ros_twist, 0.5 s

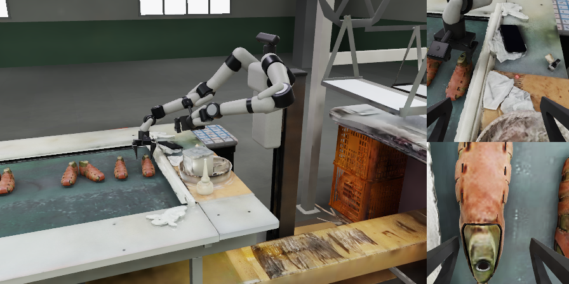R 591 -168 20, 10 25 -96, 99 -5 9, 70. L 427 32 222, 14 -85 -51, -99 -15 -1, 89. Camera 913 1764 804, -32 -88 -34, -94 34 0

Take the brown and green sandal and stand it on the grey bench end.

right_twist: {linear: {x: -0.009, y: 0.002, z: -0.028}, angular: {x: 0.02, y: 0.09, z: -0.13}}
right_gripper: {position: 0.070}
left_twist: {linear: {x: 0.000, y: 0.000, z: 0.000}, angular: {x: 0.00, y: 0.00, z: 0.00}}
left_gripper: {position: 0.089}
